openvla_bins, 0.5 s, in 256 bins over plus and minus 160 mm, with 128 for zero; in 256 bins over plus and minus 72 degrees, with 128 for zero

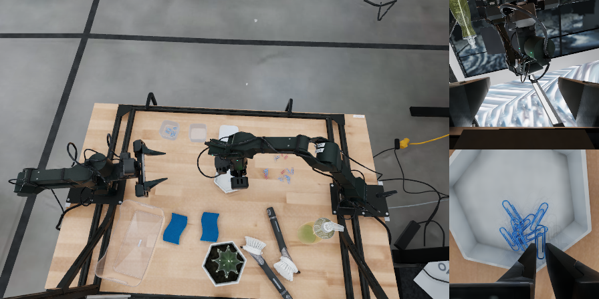R 50 81 1058, -1 40 92, -6 -92 39, 7. L -203 56 896, 99 -12 3, -12 -97 23, 80. Camera 1052, 2 -39 -92

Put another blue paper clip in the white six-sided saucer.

117 136 137 128 128 130 0 128 128 128 128 128 128 255
